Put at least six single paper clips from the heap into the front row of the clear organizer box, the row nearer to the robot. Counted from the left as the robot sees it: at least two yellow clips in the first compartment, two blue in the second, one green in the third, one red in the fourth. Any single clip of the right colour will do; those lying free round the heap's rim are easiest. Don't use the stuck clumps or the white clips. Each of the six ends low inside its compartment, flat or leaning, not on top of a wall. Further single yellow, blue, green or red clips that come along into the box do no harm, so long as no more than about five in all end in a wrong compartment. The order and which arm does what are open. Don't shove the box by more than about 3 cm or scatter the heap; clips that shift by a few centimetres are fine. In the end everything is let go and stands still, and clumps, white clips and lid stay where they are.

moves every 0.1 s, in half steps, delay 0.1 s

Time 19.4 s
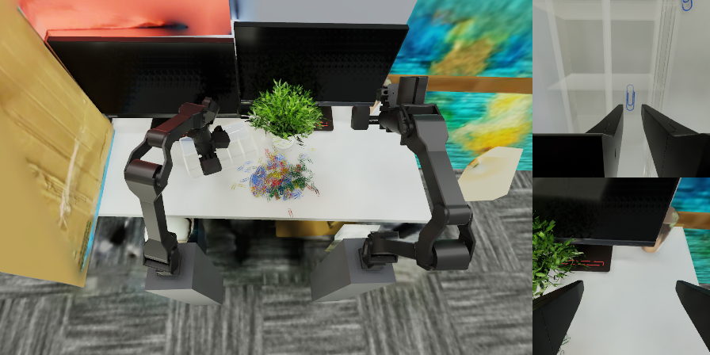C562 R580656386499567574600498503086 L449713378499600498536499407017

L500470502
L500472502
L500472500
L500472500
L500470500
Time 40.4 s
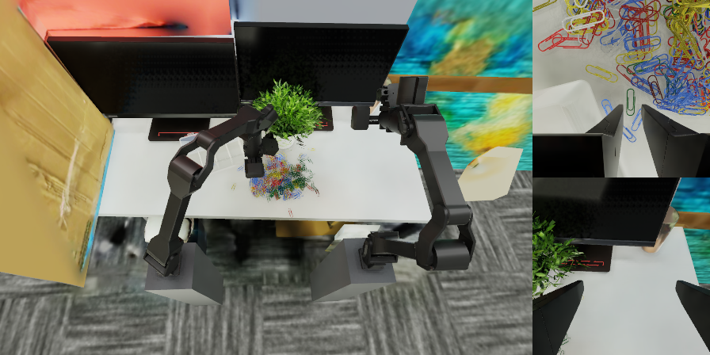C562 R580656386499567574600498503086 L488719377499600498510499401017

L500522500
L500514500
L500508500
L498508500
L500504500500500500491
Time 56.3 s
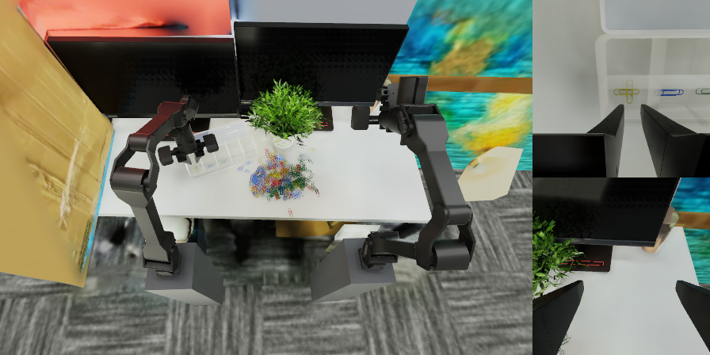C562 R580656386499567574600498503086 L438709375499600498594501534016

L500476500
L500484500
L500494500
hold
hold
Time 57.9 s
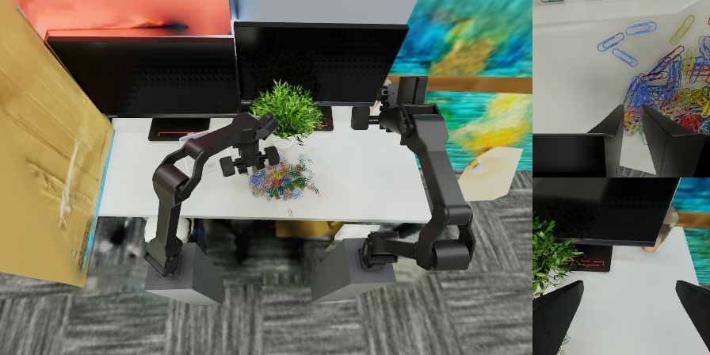C562 R580656386499567574600498503086 L495712360498600499596502528016

L626522395500504500500
L606518396500504500500
L581516409
L558510429500502500500
L533506456
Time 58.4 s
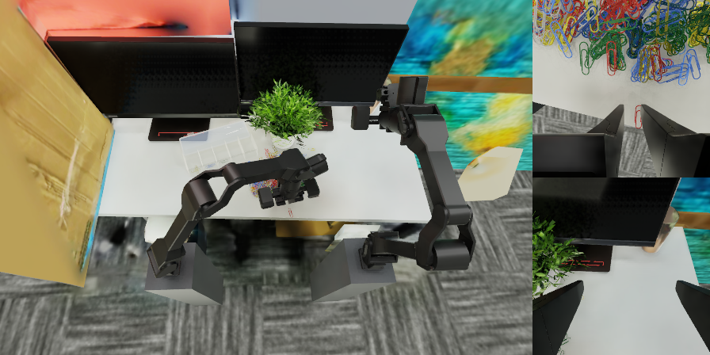C562 R580656386499567574600498503086 L520716336498600499597503525016

L511502483
hold
hold
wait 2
L500510500
L502518498500502498500
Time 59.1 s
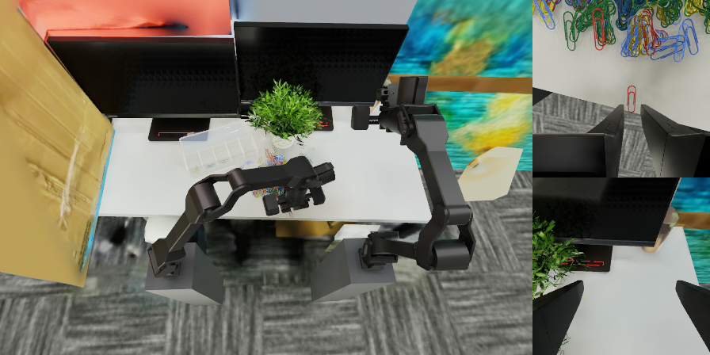C562 R580656386499567574600498503086 L522717334498600499597503524016

L500524498
L500524498500504500500
L502514498
L500510500
L498510500
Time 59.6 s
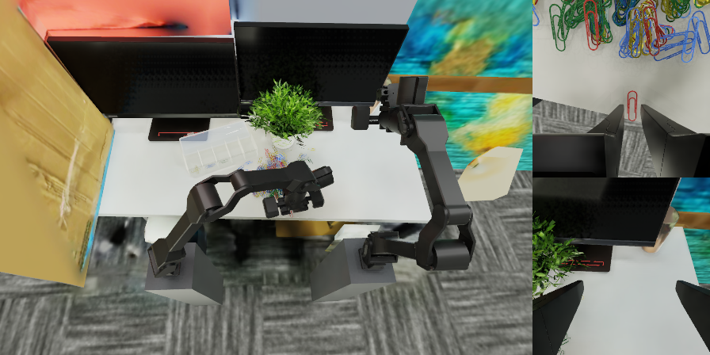C562 R580656386499567574600498503086 L522721333498600499597502523016

L498510500
L498508500
L500504502500500500492
L500502500500500500492
hold
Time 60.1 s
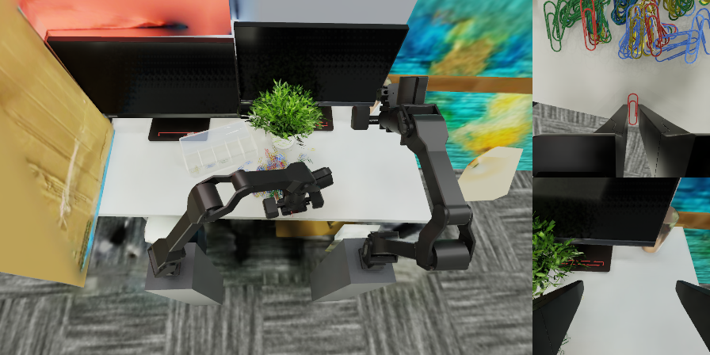C562 R580656386499567574600498503086 L522723333498600499597502523007

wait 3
L500496500
L498490500
L500480500
L502474500
L502472500
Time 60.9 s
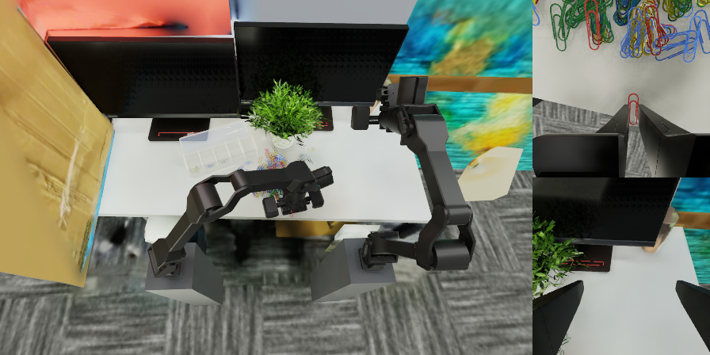C562 R580656386499567574600498503086 L521720333498600499597502523007

L502470500
L502480500
L502492502
L500500500
hold
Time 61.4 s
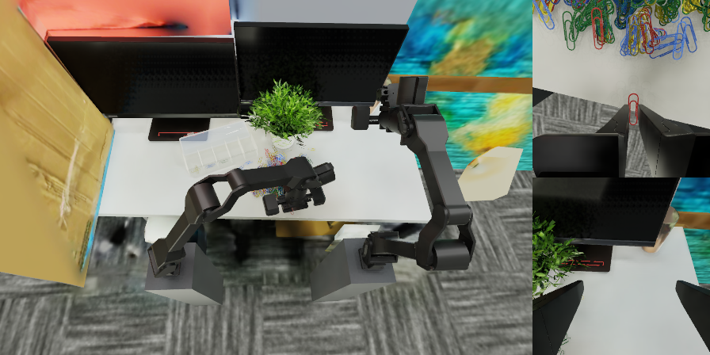C562 R580656386499567574600498503086 L522716333498600499597502523007

hold
hold
hold
L500498506500494500500
L490494527500480500500
L479492553500462500500
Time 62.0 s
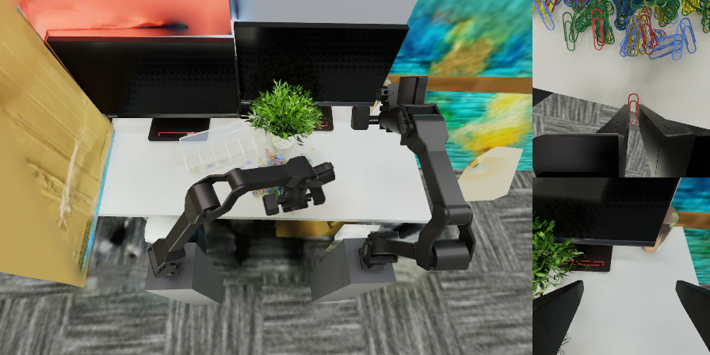C562 R580656386499567574600498503086 L521716335498600499596502527007

L465490578500444500500
L450484595500430500500
L438482607500418502500
L423482612500410502500
L411482613500404500500
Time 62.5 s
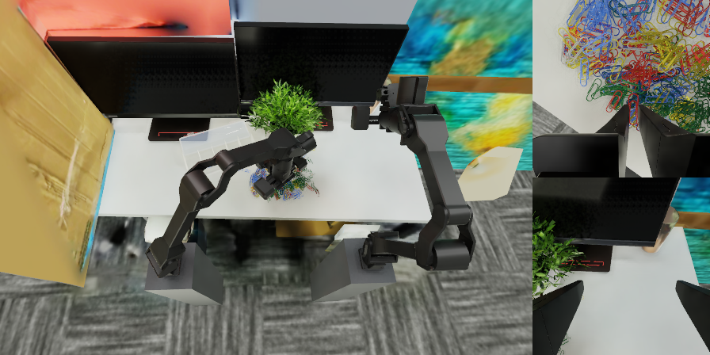C562 R580656386499567574600498503086 L508712359498600499562502578007

L404480607500404500500
L400480598500408500500
L397482586500414500500
L404486571498422500500
L419488555498434500500
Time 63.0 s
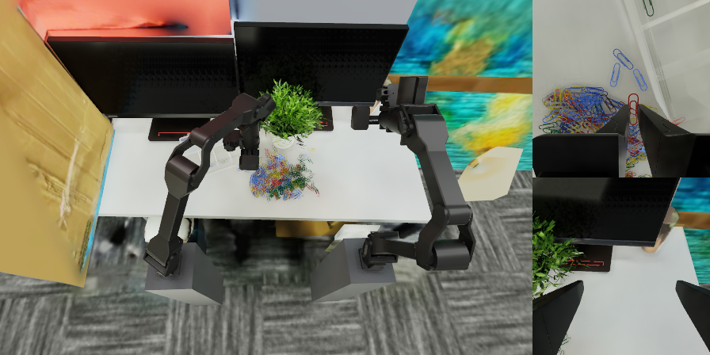C562 R580656386499567574600498503086 L483707383499600499489501599007

L438490536500452500500
L463496520500472500500
L484498507500488500500
L496498502
hold
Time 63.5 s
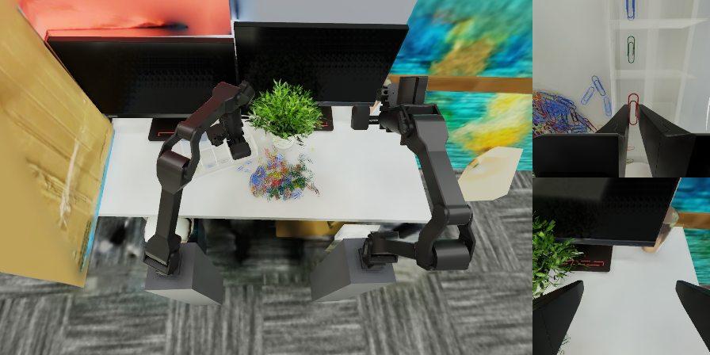C562 R580656386499567574600498503086 L474706388499600498466501594007

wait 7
L502512502
L502522504
L502526502
L500524502
L500524500
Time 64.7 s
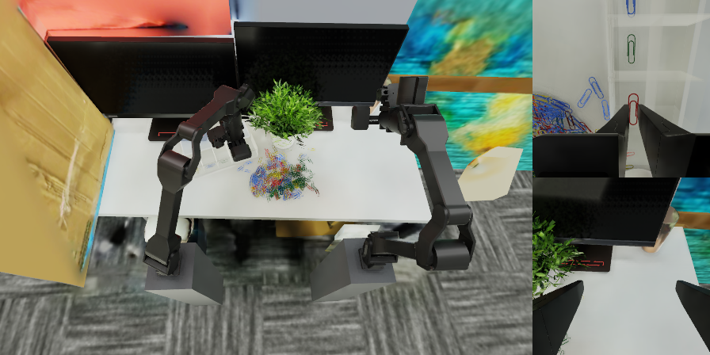C562 R580656386499567574600498503086 L475710388499600498466501594007

L502526500
L502526500
L500526500
L502516500
L500512500
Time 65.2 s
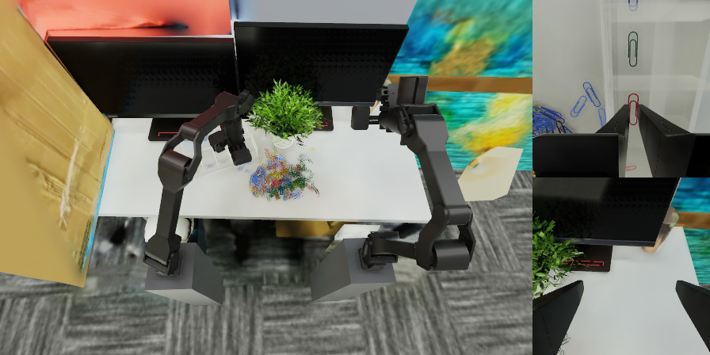C562 R580656386499567574600498503086 L475716388499600498466501594007

L500504500500500500511
L500502500500500500510
L502500500500500500506
hold
hold
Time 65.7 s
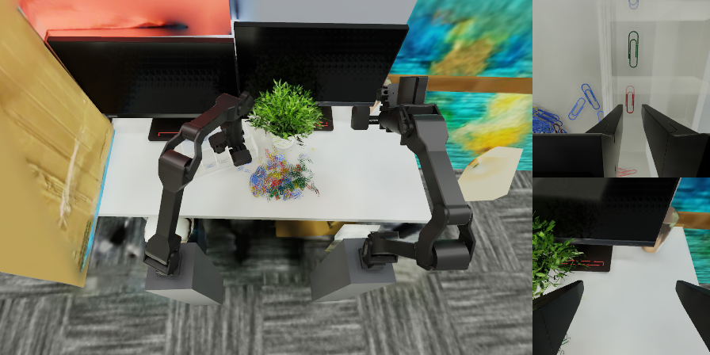C562 R580656386499567574600498503086 L475716388499600498466501594017

hold
L500490500
L500478498
L500470500
L500468500
L500468500
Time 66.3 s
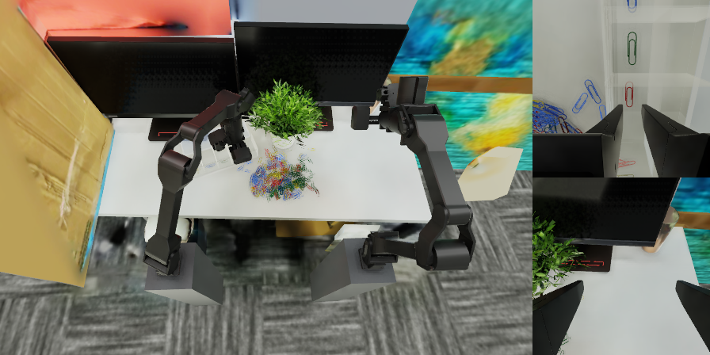C562 R580656386499567574600498503086 L475712388499600498466502594017

L500468500
L502468500500500500540
L500470500500500500540
L500468502500500500540
L500470500500500500534
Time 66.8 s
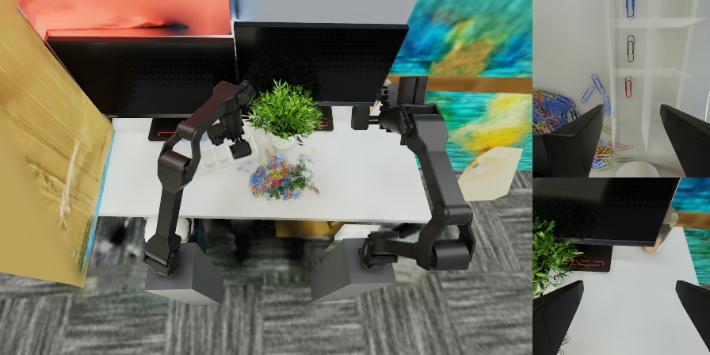C562 R580656386499567574600498503086 L475704388499600498466502594067

L500468500500500500519
L500470500500500500505
L502482500
L500494500
hold
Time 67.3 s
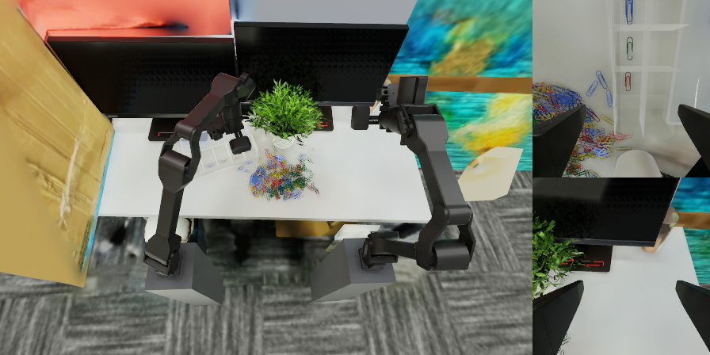C562 R580656386499567574600498503086 L475699388499600498466502594086

hold
hold
hold
hold
hold
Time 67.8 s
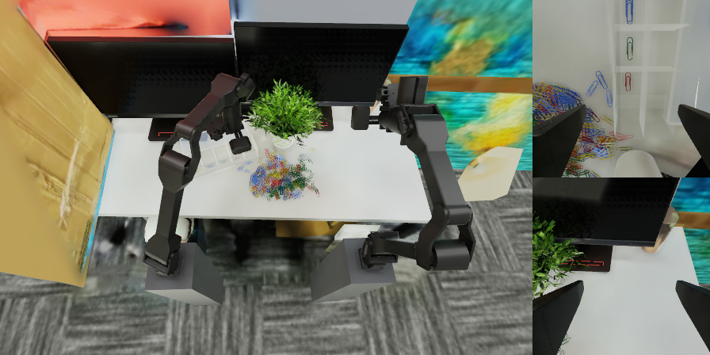C562 R580656386499567574600498503086 L475699388499600498466502594086

hold
hold
hold
hold
hold
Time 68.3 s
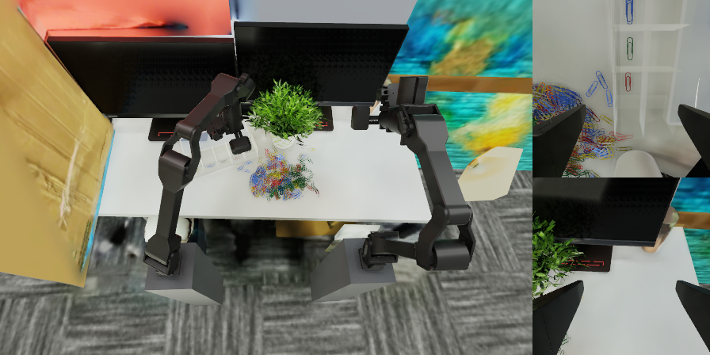C562 R580656386499567574600498503086 L475699388499600498466502594086

hold
hold
hold
hold
hold
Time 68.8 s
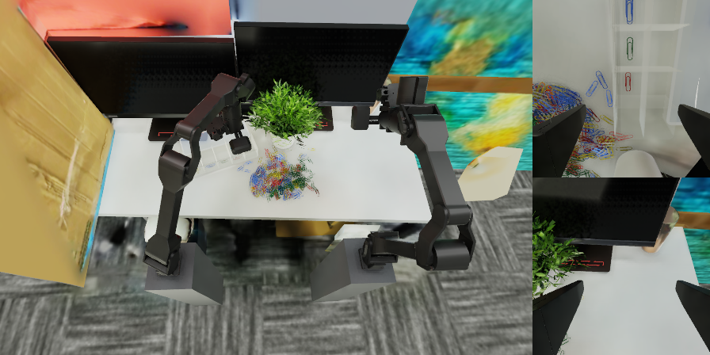C562 R580656386499567574600498503086 L475699388499600498466502594086

done
